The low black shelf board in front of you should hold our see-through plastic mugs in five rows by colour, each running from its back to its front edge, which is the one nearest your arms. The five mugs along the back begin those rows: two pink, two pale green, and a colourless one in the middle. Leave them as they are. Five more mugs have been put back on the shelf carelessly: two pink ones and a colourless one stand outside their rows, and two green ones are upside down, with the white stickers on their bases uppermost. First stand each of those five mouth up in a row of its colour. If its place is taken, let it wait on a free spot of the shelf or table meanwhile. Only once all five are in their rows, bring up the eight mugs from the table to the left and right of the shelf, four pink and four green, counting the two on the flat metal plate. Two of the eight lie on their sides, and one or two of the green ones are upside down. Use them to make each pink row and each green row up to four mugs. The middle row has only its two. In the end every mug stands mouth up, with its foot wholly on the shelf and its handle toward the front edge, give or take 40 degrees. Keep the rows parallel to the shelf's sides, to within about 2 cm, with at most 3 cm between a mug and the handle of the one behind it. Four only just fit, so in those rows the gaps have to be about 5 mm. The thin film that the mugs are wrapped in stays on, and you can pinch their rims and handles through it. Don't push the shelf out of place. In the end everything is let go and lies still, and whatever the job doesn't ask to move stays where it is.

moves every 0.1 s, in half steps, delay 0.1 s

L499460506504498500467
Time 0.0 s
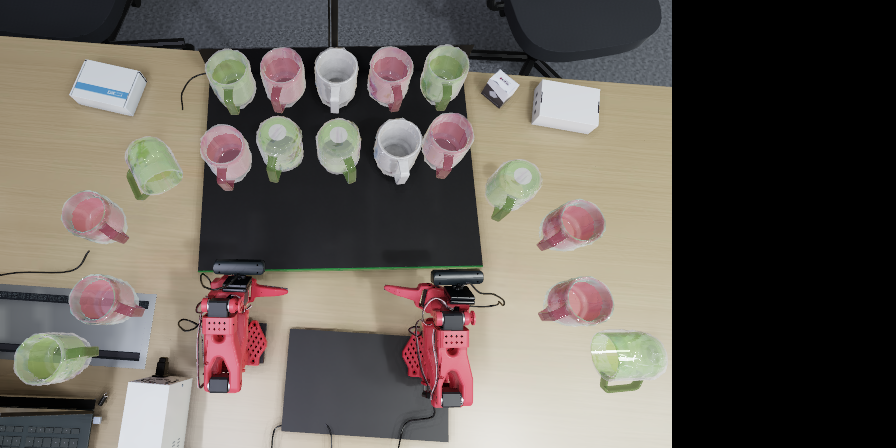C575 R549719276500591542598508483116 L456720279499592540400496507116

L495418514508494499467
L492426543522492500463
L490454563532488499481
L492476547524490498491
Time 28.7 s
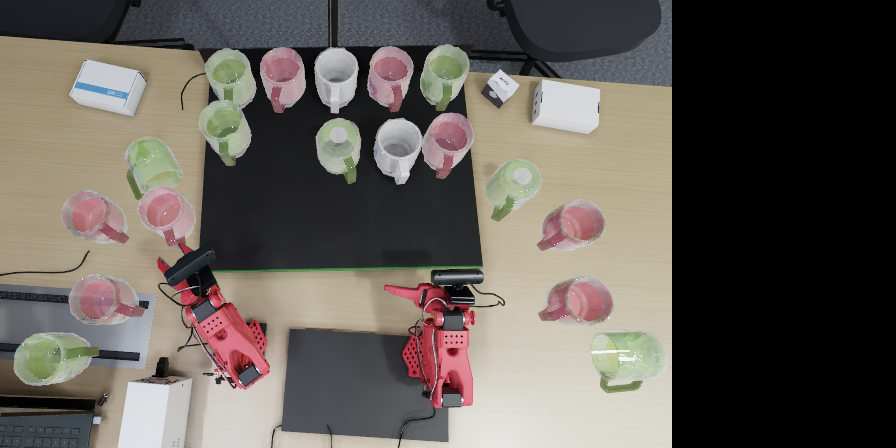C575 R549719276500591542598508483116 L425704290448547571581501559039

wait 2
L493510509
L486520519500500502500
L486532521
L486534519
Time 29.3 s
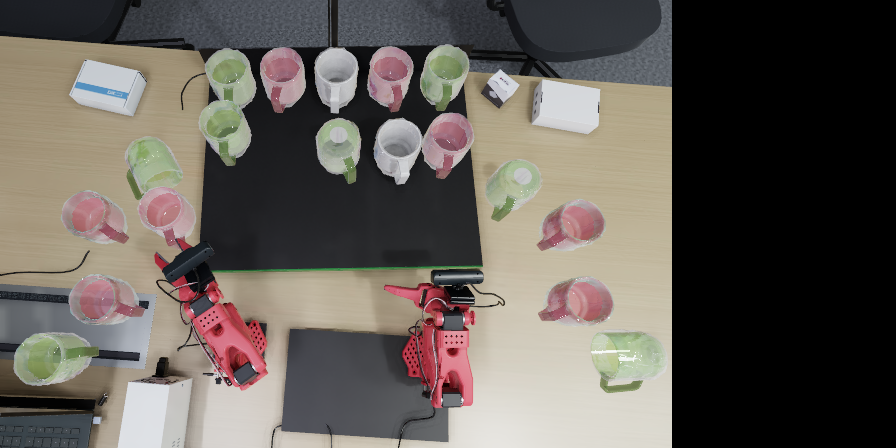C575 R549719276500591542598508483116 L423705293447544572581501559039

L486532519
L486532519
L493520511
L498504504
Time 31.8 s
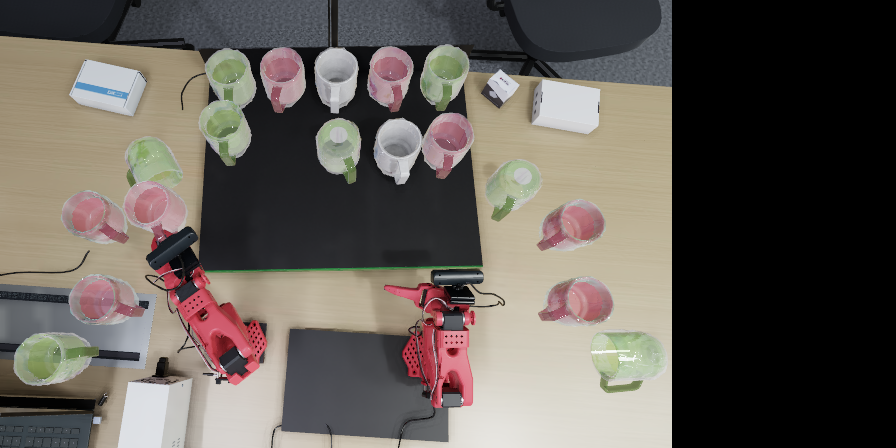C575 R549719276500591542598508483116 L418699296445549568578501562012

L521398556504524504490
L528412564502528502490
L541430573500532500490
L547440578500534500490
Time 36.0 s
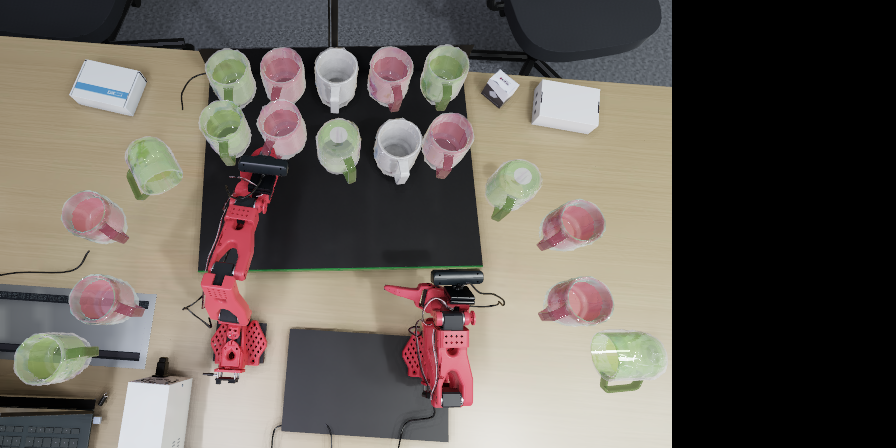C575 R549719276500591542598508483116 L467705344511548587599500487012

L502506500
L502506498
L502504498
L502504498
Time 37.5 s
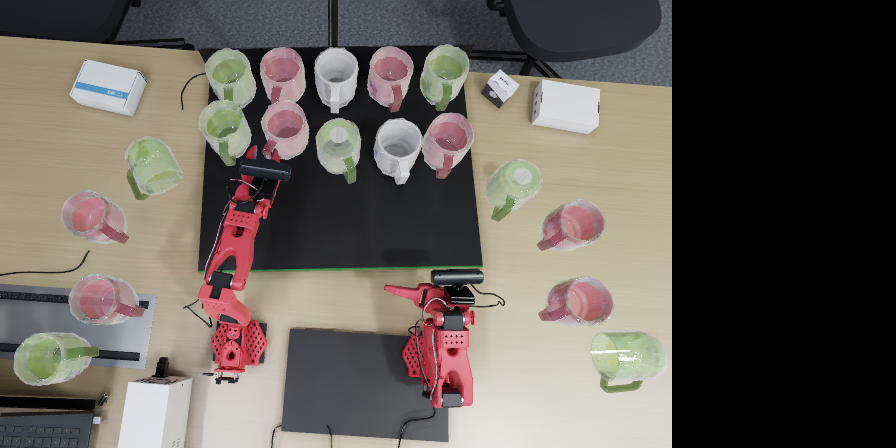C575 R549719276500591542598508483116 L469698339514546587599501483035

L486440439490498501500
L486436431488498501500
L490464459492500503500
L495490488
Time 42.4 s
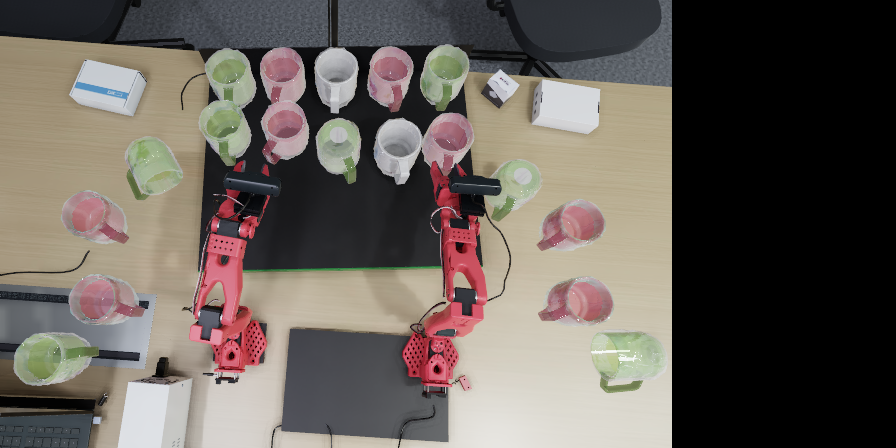C575 R559703334510545589599501488037 L467686326514553584599501483035

R500502504
R484498501502496500464
R470500503500490500464
R476500502500492500476
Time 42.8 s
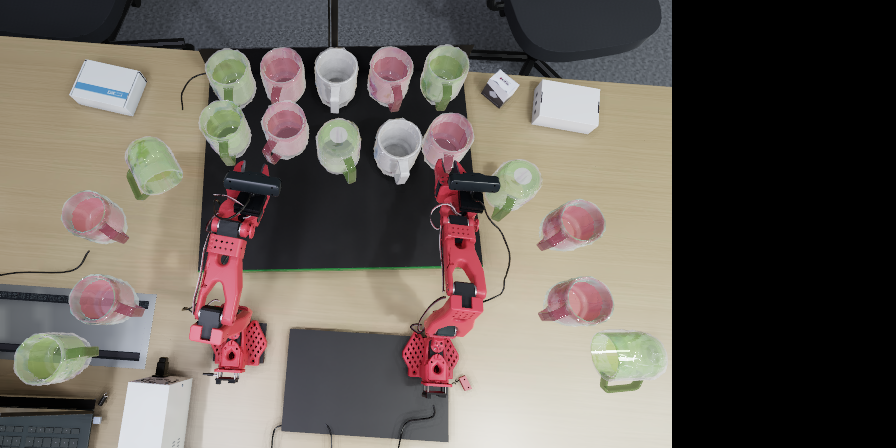C575 R559704336510544589599501489021 L467686326514553584599501483035

R486502499498496500485
R492476497500498500485
R491452495500498500485
R491438495
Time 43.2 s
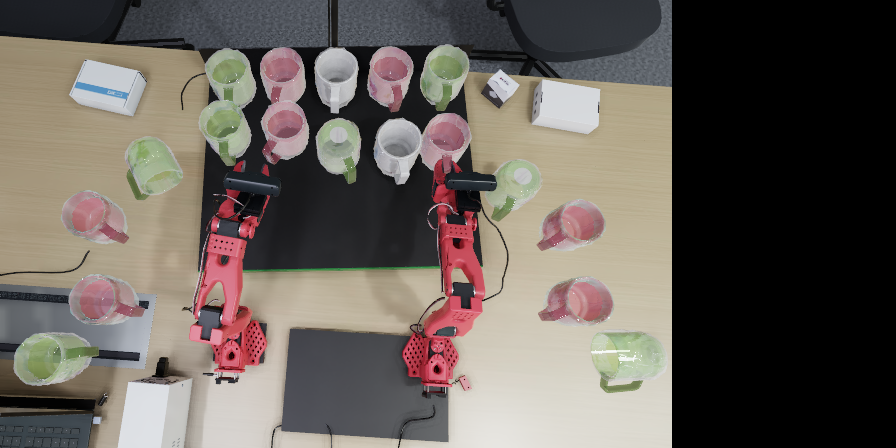C575 R557703336508547588600501490017 L467686326514553584599501483035

R492426497506498499490
R494442501510498499490
R494470503508498499490
R494488501
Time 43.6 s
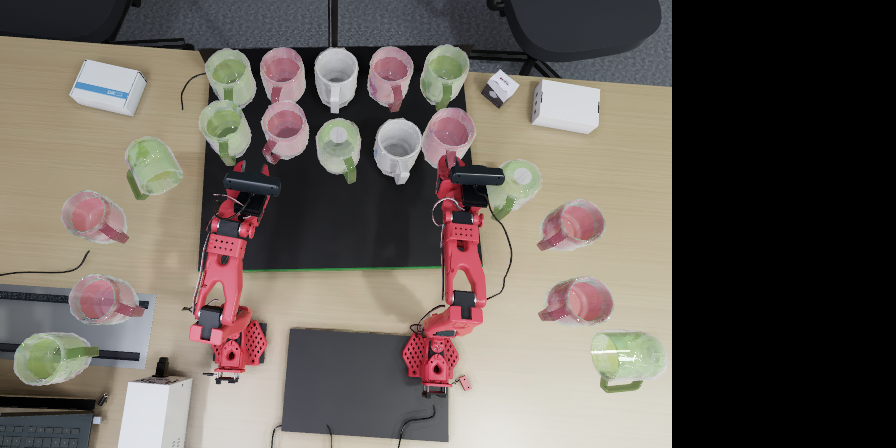C575 R557695335508548587600501490017 L467686326514553584599501483035

R494488501
R494486501
R494488501
R494490501
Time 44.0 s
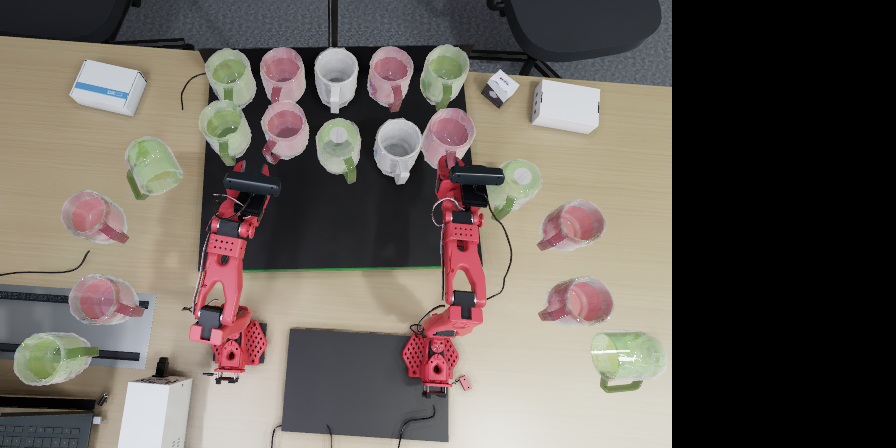C575 R557695335508548587600501491017 L467686326514553584599501483035

R498492500
R498494500
R498496502
hold
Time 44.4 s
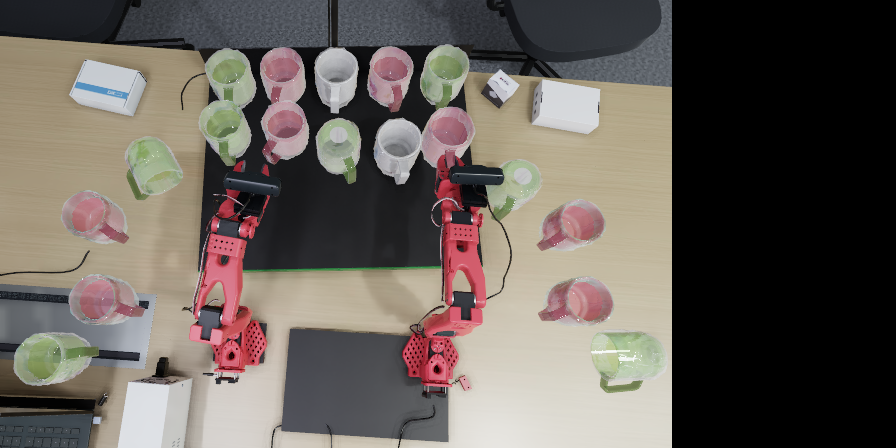C575 R556694335507547588600501491017 L467686326514553584599501483035

hold
hold
hold
R498460478
R494420458
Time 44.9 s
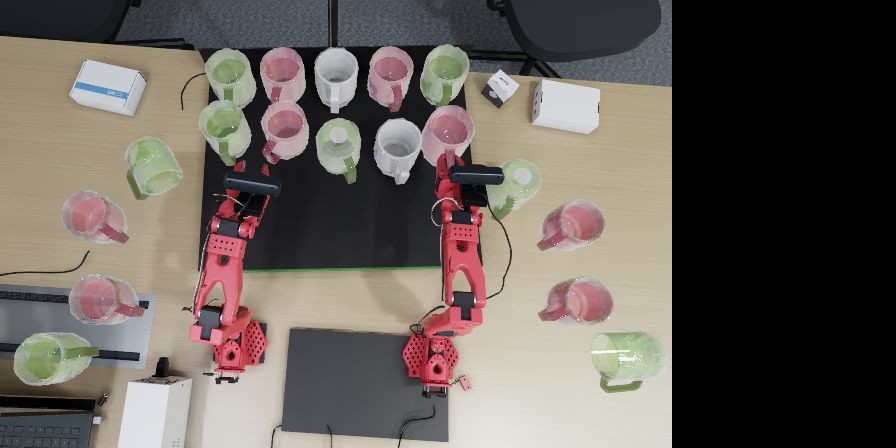C575 R556693334507548587600501491017 L467686326514553584599501483035

R481392464506494499490
R470394477504490500490
R450432478502484500490
R442466475504480500490
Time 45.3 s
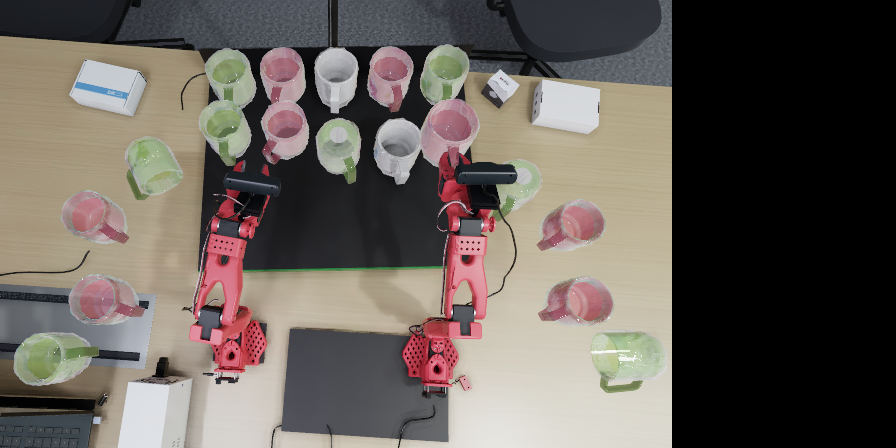C575 R551673327502546589600501497017 L467686326514553584599501483035

R435488474496476500490
R439498469498476500490
R440502463500476500490
R440508461498476500490
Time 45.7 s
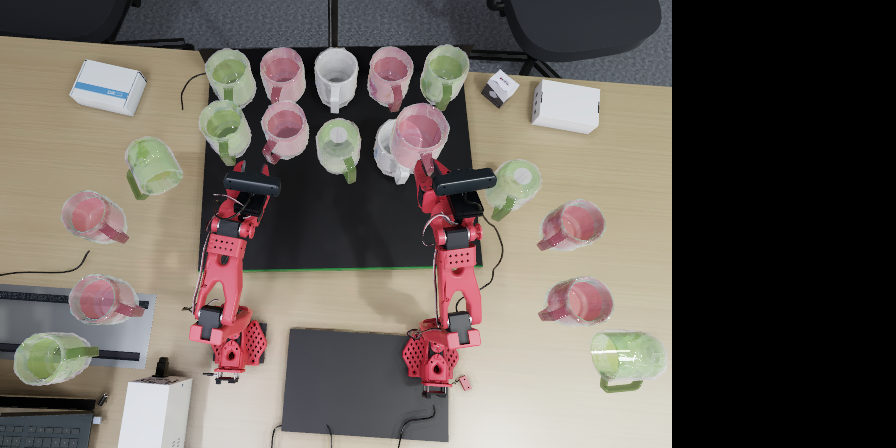C575 R540670322489547588599501512017 L467686326514553584599501483035

R444520461498476500490
R448524457498476500490
R452526458498476498490
R456536458496478498488
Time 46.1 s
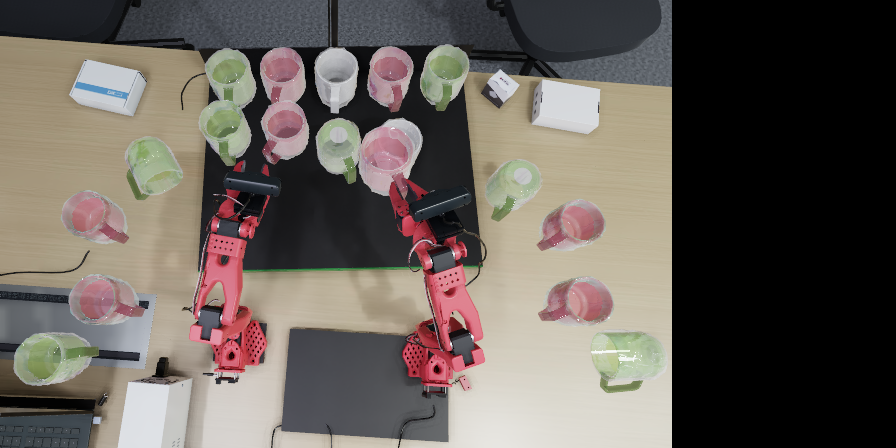C575 R528672313473546585595501530014 L467686326514553584599501483035

R460540453498478500488
R466540459498480500488
R470542459498480498490
R472544454498478498490
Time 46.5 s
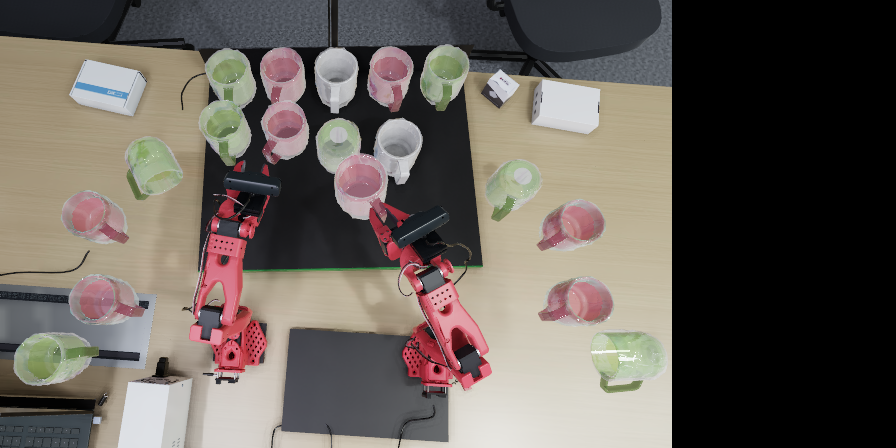C575 R518679303458546578588501547014 L467686326514553584599501483035

R474542458496480498490
R476544458496480498490
R478546452498478500490
R480542456498480498490
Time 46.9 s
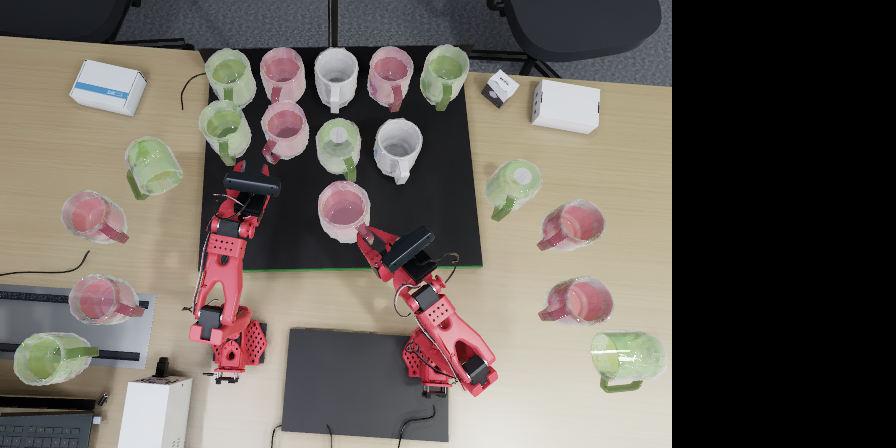C575 R513687294446546571580501560014 L467686326514553584599501483035

R485548467498484498490
R488548477498488500490
R490548481496490496490
R497526490
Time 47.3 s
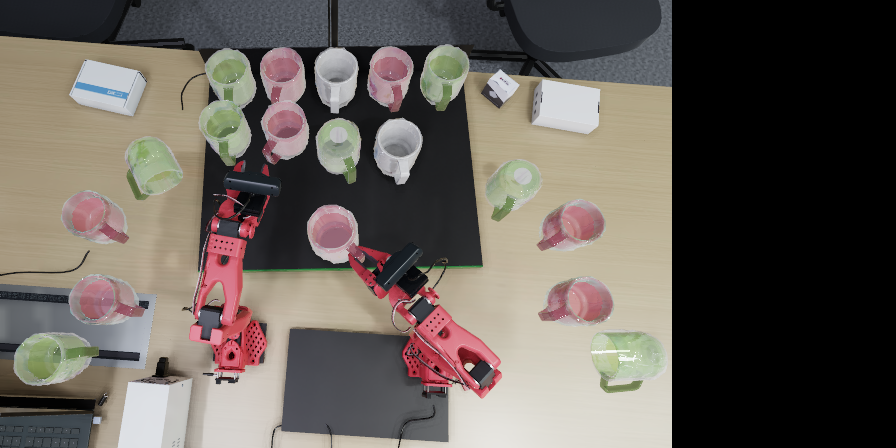C575 R509696287439547564572500569014 L467686326514553584599501483035

R498522498
R496526504
R496530504
R498528502
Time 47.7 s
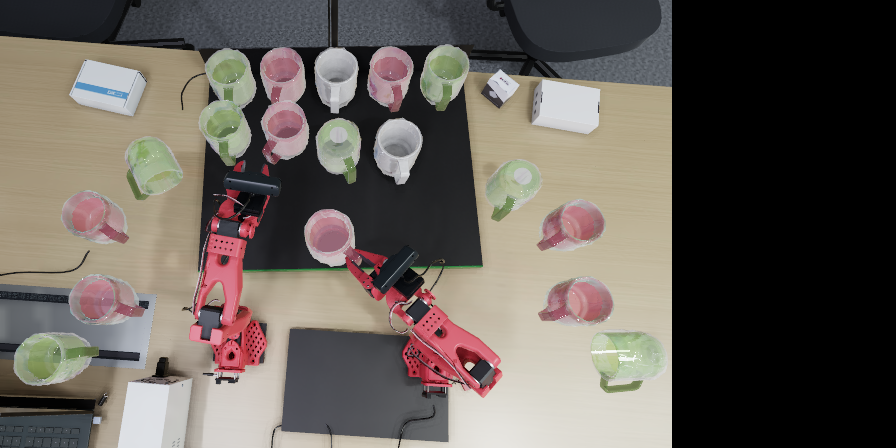C575 R508699287438546563571501570014 L467686326514553584599501483035

R500518502
R500520502
R498520502
R498522502
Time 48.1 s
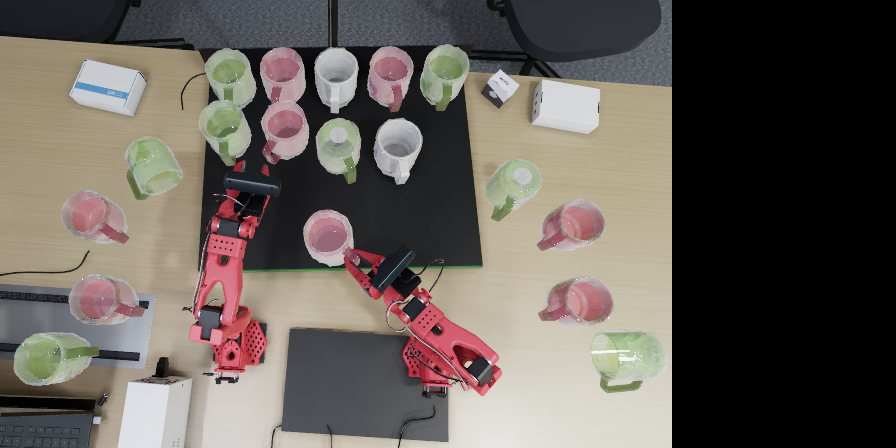C575 R508702288438546563571501570013 L467686326514553584599501483035

R498520504
R500518500
R502514500
R502512498
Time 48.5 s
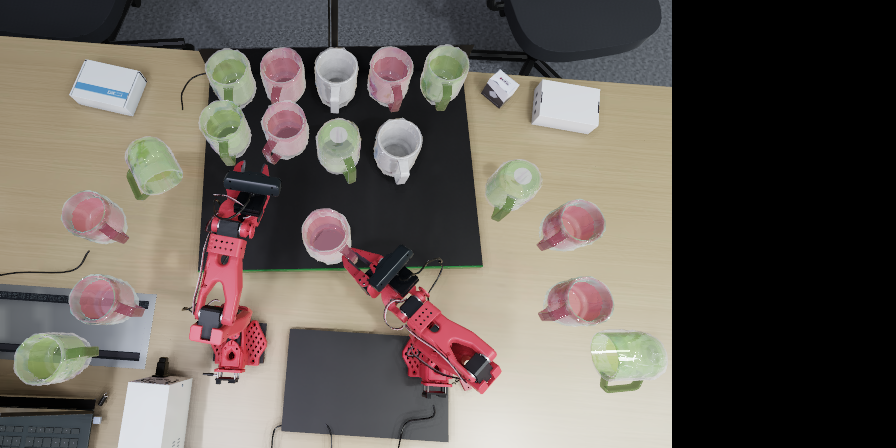C575 R507703288437544564571501570013 L467686326514553584599501483035

R504512498
R504512498
R504512498
R502510498
R502508500
R502504500
R502504500
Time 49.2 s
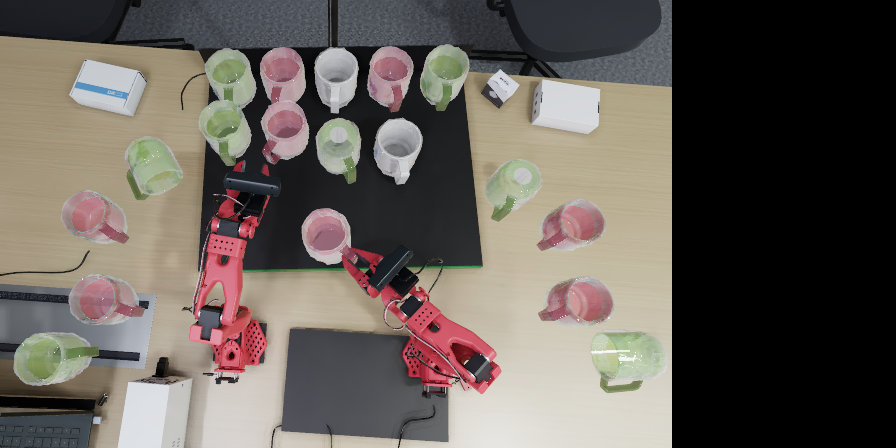C575 R507703288437544564571501570013 L467686326514553584599501483035

R502504500
R502504500
R509502509500506500524
R518502516500512500524
R515502513500510500520
R505496506502504502506
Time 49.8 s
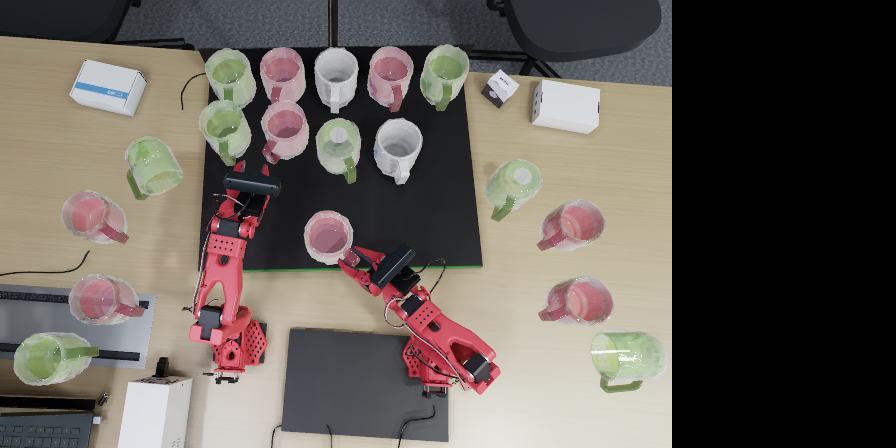C575 R508704290440546565573501568031 L467686326514553584599501483035

R511470489
R524442478
R518434498509506507500
R508434525515512513500
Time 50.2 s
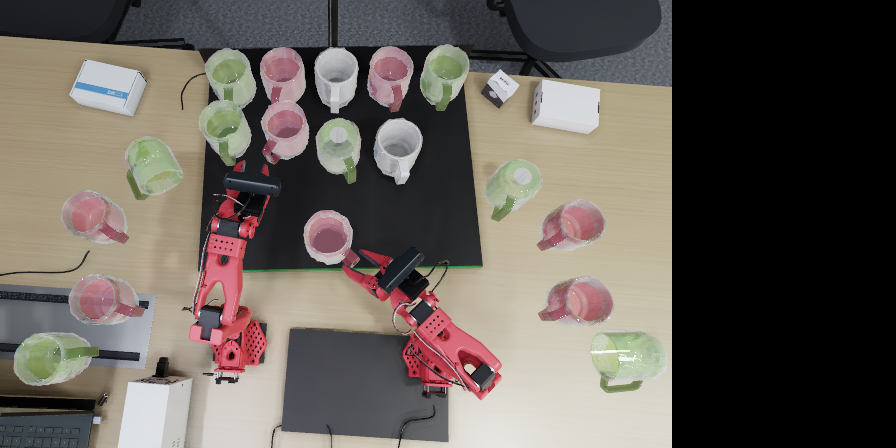C575 R512699287441546566575500566036 L467686326514553584599501483035

R499458552515516513500
R494476569517518514500
R492484567517516513500
R496482569519516512500
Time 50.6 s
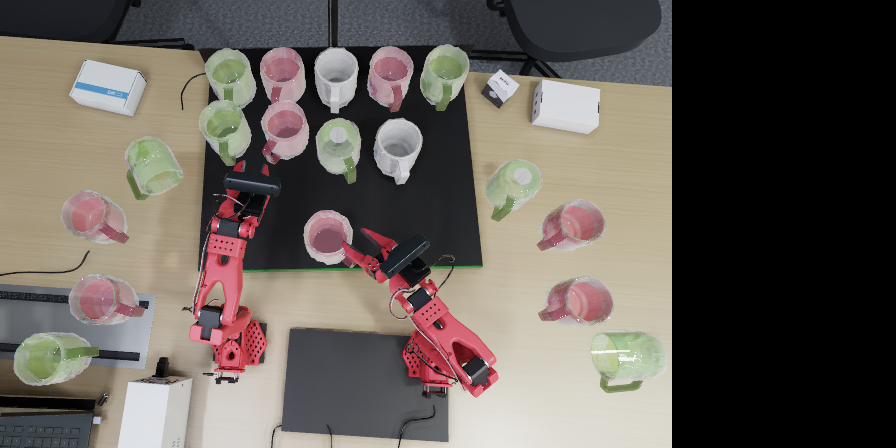C575 R512693296444536575580501560036 L467686326514553584599501483035

R500482572519516512500
R504484572519516512500
R506486572519516512500
R511494573519516510500
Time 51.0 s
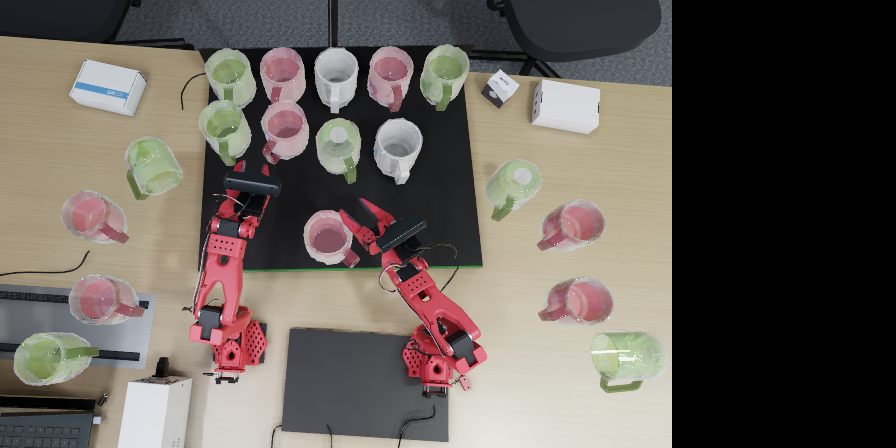C575 R511691312451522585587501550036 L467686326514553584599501483035

R512496571519516510500
R511520551515510509500
R509542531510506505500
R508550521506504503500
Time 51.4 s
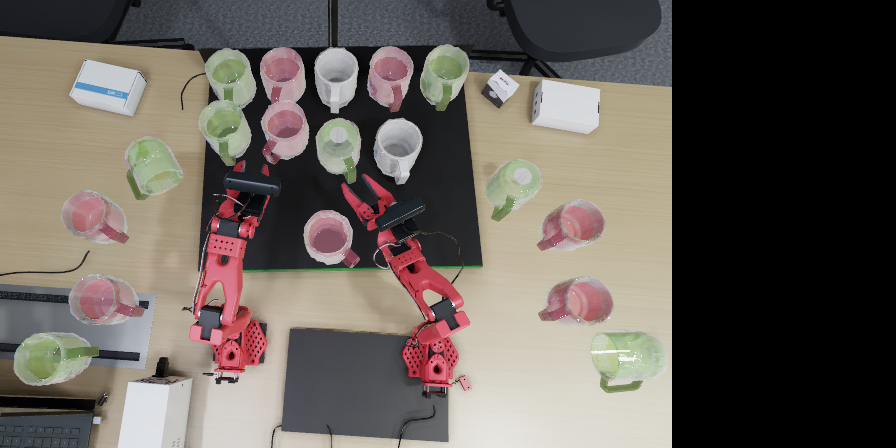C575 R513695324458511590590501543036 L467686326514553584599501483035

R505524514506504503500
R503516510506502503500
R503520508506502503500
R503524508
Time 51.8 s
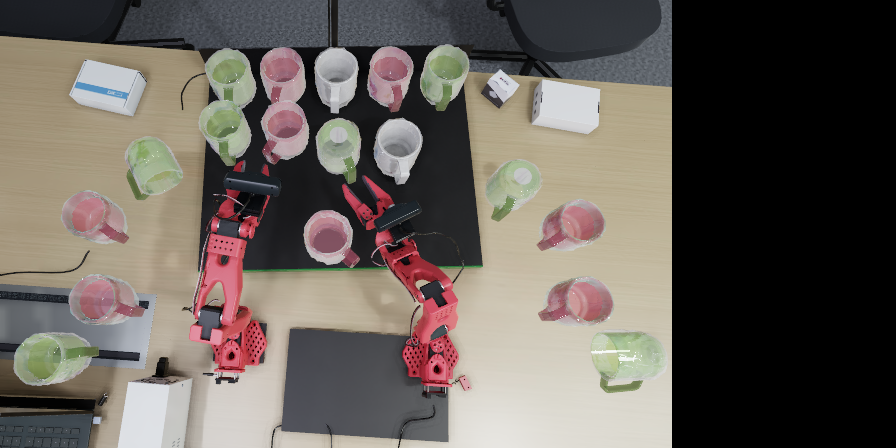C575 R513703326459508591591501541036 L467686326514553584599501483035

R503512508
R503510506
R505508508
R503506506
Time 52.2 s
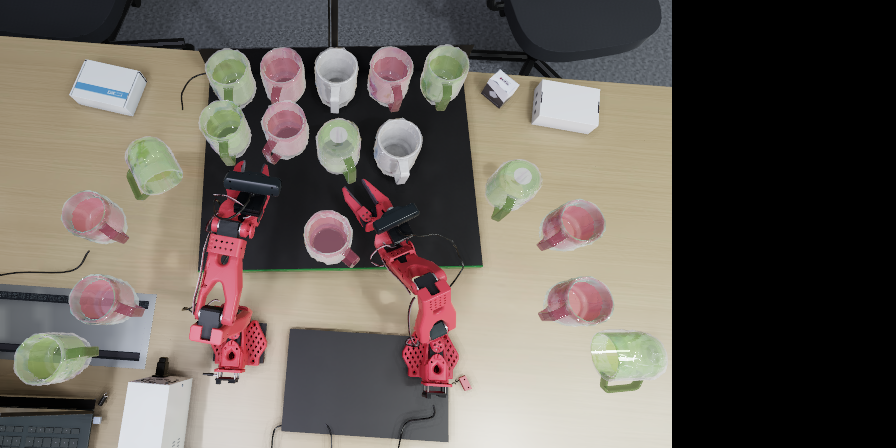C575 R513708326459508591591501541036 L467686326514553584599501483035

R503504508
R503506508
R503504506
R503496506
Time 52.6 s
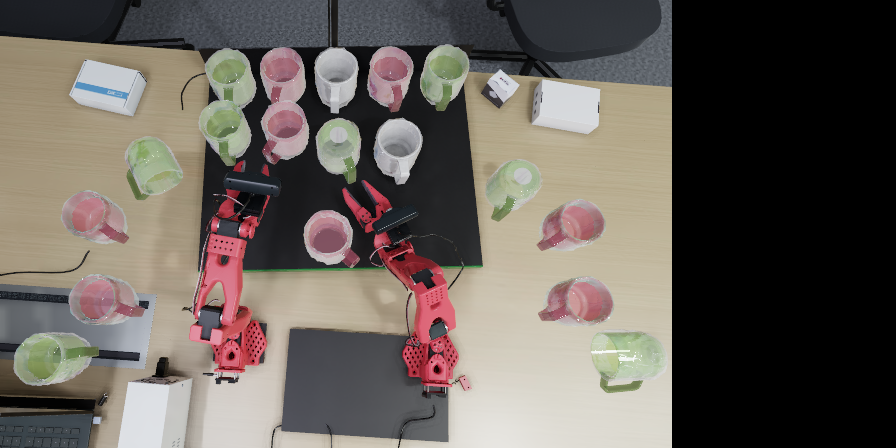C575 R513711327459509591591501541036 L467686326514553584599501483035

R503492506
R500492504
R500492504
R502492504
